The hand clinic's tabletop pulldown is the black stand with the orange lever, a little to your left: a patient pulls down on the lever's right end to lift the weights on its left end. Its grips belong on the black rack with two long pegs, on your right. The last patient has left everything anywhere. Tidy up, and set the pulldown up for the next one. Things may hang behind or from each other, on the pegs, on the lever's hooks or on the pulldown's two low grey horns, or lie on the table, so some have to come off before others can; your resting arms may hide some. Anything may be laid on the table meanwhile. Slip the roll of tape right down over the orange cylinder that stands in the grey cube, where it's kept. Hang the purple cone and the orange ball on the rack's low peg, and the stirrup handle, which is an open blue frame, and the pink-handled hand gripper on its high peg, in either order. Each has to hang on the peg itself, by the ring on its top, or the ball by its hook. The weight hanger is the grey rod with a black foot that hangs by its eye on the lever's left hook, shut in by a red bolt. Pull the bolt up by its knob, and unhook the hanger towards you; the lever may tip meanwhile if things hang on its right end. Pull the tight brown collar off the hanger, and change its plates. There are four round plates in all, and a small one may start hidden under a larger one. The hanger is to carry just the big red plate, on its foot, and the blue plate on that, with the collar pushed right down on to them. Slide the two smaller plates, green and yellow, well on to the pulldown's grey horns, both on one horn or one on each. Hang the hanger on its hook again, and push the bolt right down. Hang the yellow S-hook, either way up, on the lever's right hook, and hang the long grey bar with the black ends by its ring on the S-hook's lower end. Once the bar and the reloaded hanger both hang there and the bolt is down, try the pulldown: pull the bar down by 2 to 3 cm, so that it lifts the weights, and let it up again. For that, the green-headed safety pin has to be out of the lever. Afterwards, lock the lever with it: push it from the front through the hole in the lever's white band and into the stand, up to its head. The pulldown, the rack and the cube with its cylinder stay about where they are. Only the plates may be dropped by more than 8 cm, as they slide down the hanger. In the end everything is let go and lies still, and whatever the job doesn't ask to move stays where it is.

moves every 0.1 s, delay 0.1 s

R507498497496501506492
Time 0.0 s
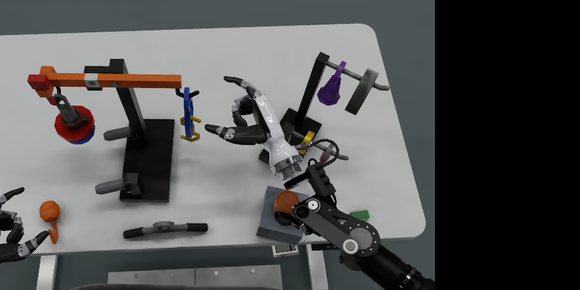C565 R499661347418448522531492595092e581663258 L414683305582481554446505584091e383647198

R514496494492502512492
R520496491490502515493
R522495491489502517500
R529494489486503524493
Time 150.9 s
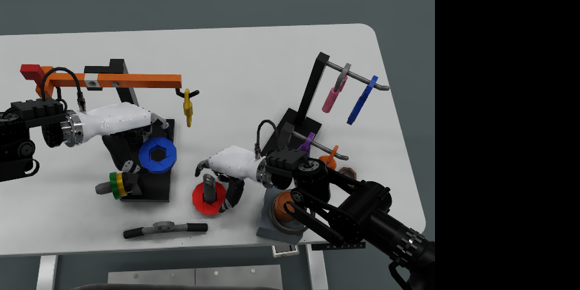C565 R495711323433561458445497584085e581652271 L473671327565561455555502583068e391608272

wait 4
R504491502
R507480504
R518465504499501500496
R528457501497501500500
R542453498496502499500
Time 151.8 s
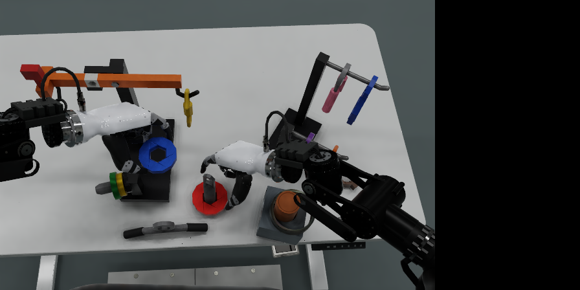C565 R500702322433559456445500584085e585648270 L473671327565561455555502583068e391608272

R549451495495502498500
R557454497495503498495 L510505498
R559457500495503498495 L520510497
R564465504495505497494 L528513494498501499490
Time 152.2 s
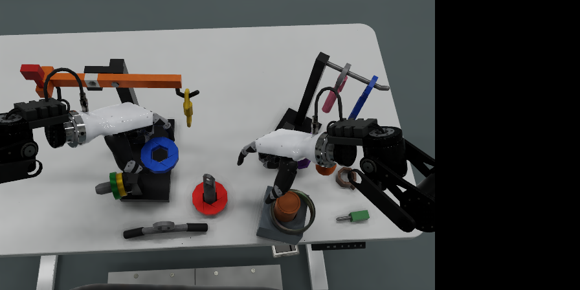C565 R520683319433556452447508584083e596635264 L475673327565562456555502584068e392609273

R566469507495507497500 L529513494
R569479511496508496493 L529512495
R569486515497509496495e507475489 L529512495
R567502518499512497493e505482491 L527512495499500500490
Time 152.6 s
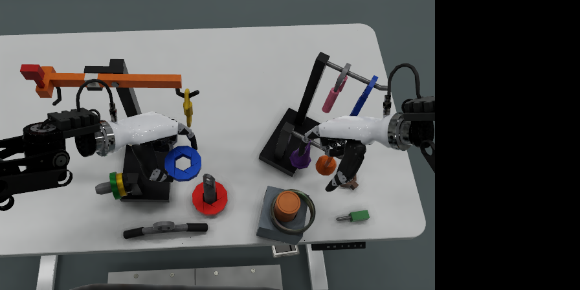C565 R547673321431556453454517587074e602624257 L486678325565561455555503583068e397612278

R567512521501515497495 L526511495
R558530521503518497492 L522509496
R549543522506520498495 L518507496
R532559516508520498500 L510504498
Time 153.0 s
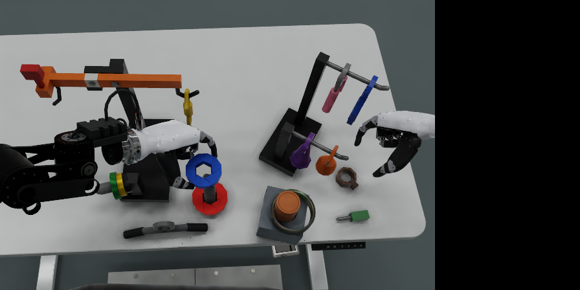C565 R572680329425560472476515596062e603621253 L494682323564561454555504583068e403615281

R519567513509521499500 L504501500
R500564505507518501500
R492558502506515501500
R488540500505509501500
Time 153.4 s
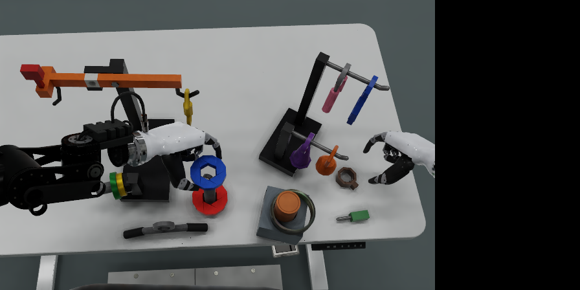C565 R578707335422563504506501600061e604630249 L496683323564561454556504583068e404616281

R489526498503506501500
R494511499501503501500
R497504499
hold
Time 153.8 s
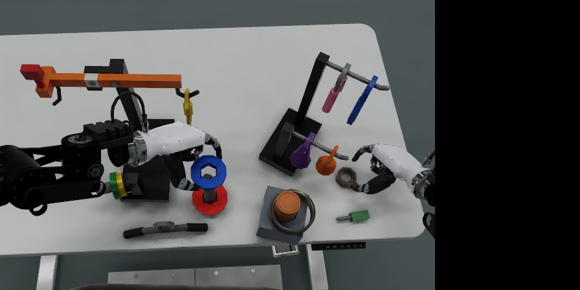C565 R576714334422562510511499599061e603635249 L496683323565561454555504583068e404616281

hold
R498499501
R498499501
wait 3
L501507500
L501515500
L500524498
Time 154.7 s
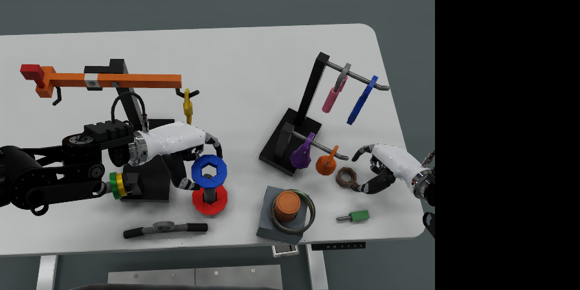C565 R576714334422562509511499599061e603635249 L496684323565561455555503583068e405618282

L499529498
R498504501500500500508 L500531498
R496509502500501500508 L501530498
R495510502 L500530498
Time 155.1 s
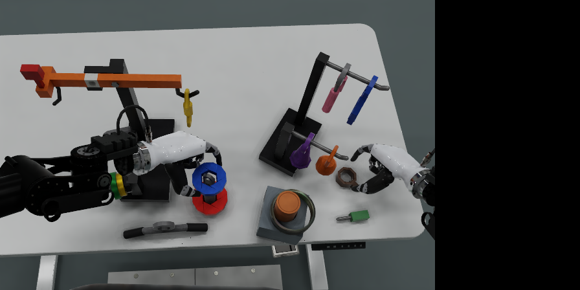C565 R575714335422562510511499599061e603635249 L496695324565561455555503583068e407624282

R496510500 L500530498
R497510500 L500529497
R498510500 L501527497
R498509499 L501522497
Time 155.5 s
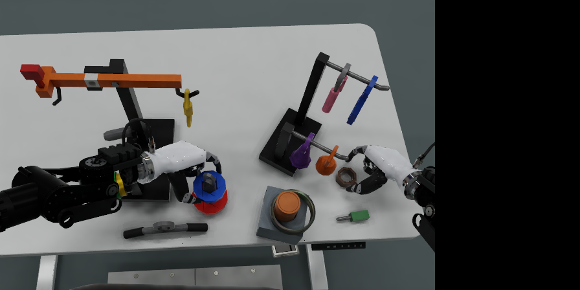C565 R573718335422562510512499599061e601638250 L496707324565561455555503584068e411631282

R498508499 L501517498
R499505499500500499460 L500509498499501500525
R501503499500500499460 L500504498499501500525
R501502499500500500460 L500502499500500501520
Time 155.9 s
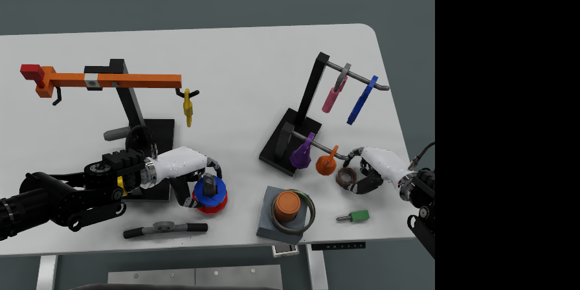C565 R572720336422562511512498599041e601640251 L496711323565560454555504583079e412635281

R501502499500500500465 L499502498500500501505
R501502498500500500465 L500501498
R501502498500500500465
R501502498
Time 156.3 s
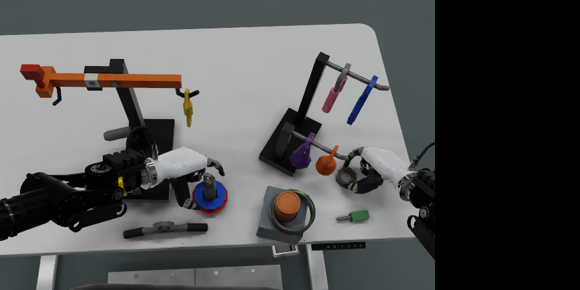C565 R572720336422562511512498599041e601640251 L497711323565560454555504584082e412634281

R501502498
R501502498
R501502498
R501501498
R501501499
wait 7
R500491499 L496490502
R500481499 L493481505
R506468501500498500490 L482474512499495500500
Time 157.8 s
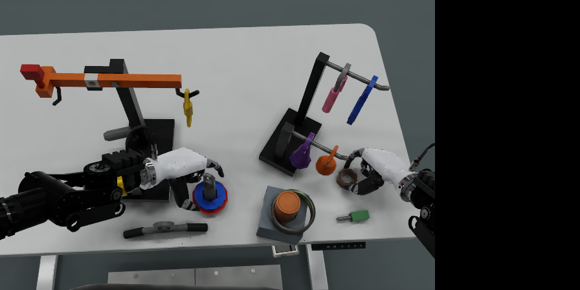C565 R572718334422562510512500599041e602637250 L495708323564561453556505583082e410632281

R512459502500495500490 L473472515498490500500
R520447501499490499490 L464476516498485501500
R524439498497485499490 L460480516498482501500
R514433497497483498490 L467485513498485501500
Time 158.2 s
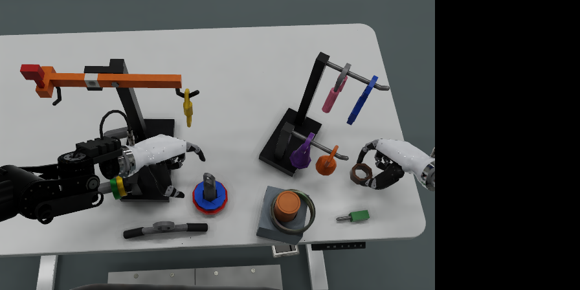C565 R577703332422563497500504600041e604628249 L485700328570560461543508590082e403626280

R499431495498482499490 L475489511499489500500
R474437492499481501490 L488493506500494500500
R460445492499482501490 L495497503
R445457490500482502490 L500498501
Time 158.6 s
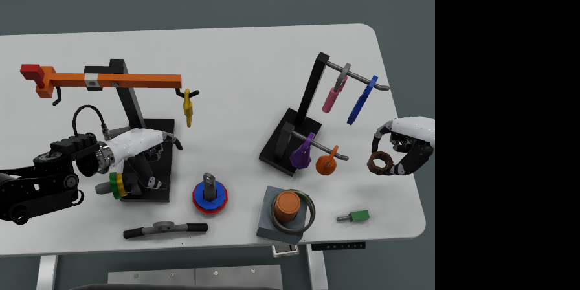C565 R575680327427563473475511596041e604620250 L477696332574560470531510595082e397623277

R439466492502484503490 L500499502
R433478491502486503490 L500499502
R431484492503487503490 L500499502
R430492493503487503490
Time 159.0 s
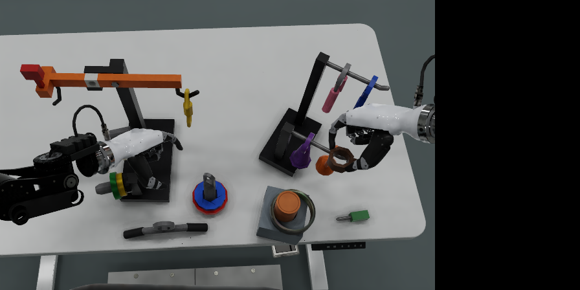C565 R547669324433561458454510588041e602621256 L477696332574560470531510595082e397623277

R431497494504488503490
R430504495504489504490
R430508497504490504490
R434513498504490504490e475512531
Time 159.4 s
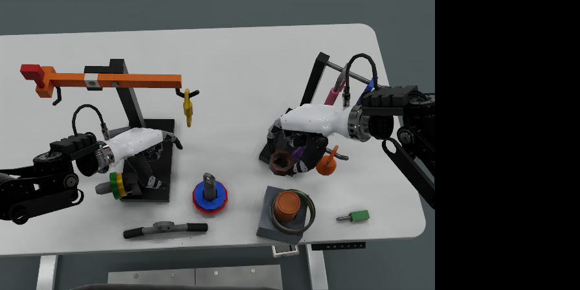C565 R524670323437561452443506582041e597626265 L477696332574560470531509595082e397623277

R437516498504491503490e473510529
R449517500503493502490
R455515501503493503490
R469511502502496502490
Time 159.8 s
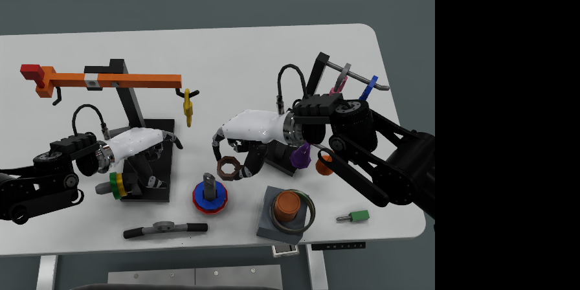C565 R500679324441562448434500575041e587632276 L477696332574560470531509595082e397623277

R478506500501497502490
R489501501
R495497500
R497496500
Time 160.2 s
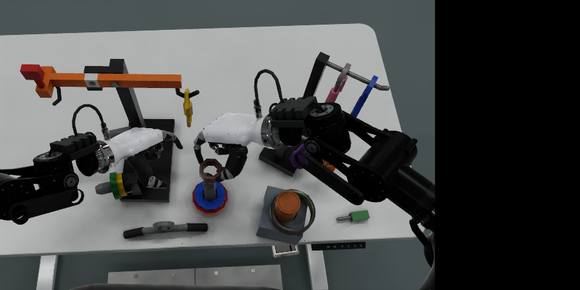C565 R495681324442561447432499573041e582635279 L477696332574560470530509595082e397623277

R497496500
R498496500
R498496500
R497496500
R498496501
R498496501
R498496500
R498497500
R498497500
R498497501
R498497501
R498504499
R498510498499500501490
R498518497
R497521499
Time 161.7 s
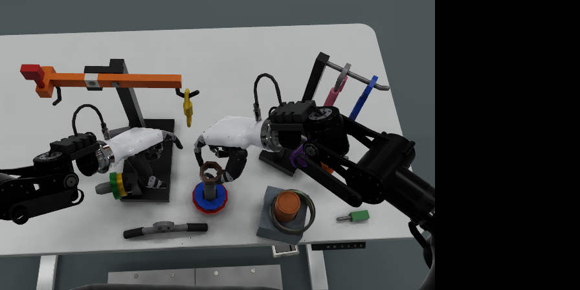C565 R495686324442561447432500574041e582637279 L477696332574560470530509595082e397623277

R497523499
R498523499
R498523499
R498522499
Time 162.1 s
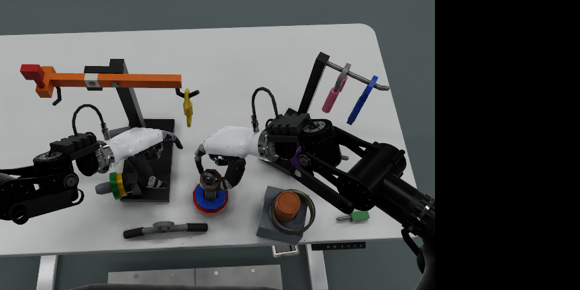C565 R495695324442561446432500574041e581640279 L477696332574560470530509595082e397623277

R498521499
R498520500
R498512500
R498510499
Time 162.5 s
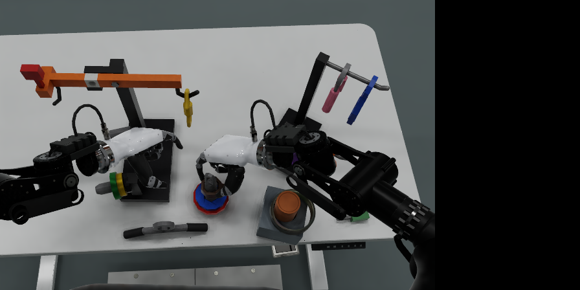C565 R495704324442561446432500574041e579644278 L477696332574560470530509595082e397623277

R497510500
R497511500
R497505500
R498504500
